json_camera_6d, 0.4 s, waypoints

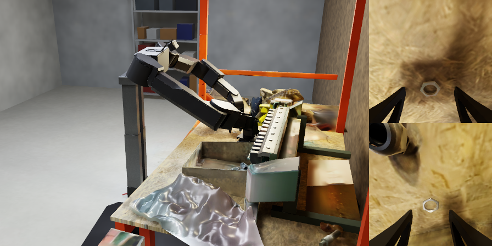R 323 154 1806, 0 94 35, 78 22 -58, 51. L 312 45 2154, 0 94 34, -93 13 -36, 69. Base. Camera 797, 0 -94 -34
{"right": {"position": [0.323, 0.154, 1.806], "rotation": [0.620, -0.278, 0.734, 0.785, 0.218, -0.580], "gripper": 0.051}, "left": {"position": [0.312, 0.045, 2.154], "rotation": [0.379, 0.317, -0.869, -0.925, 0.127, -0.357], "gripper": 0.069}, "base": [0.000, 0.000, 0.000]}

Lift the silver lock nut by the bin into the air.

{"right": {"position": [0.322, 0.174, 1.811], "rotation": [0.617, -0.273, 0.738, 0.787, 0.212, -0.580], "gripper": 0.052}, "left": {"position": [0.311, 0.045, 2.154], "rotation": [0.380, 0.317, -0.869, -0.925, 0.126, -0.358], "gripper": 0.070}, "base": [0.000, 0.000, 0.000]}
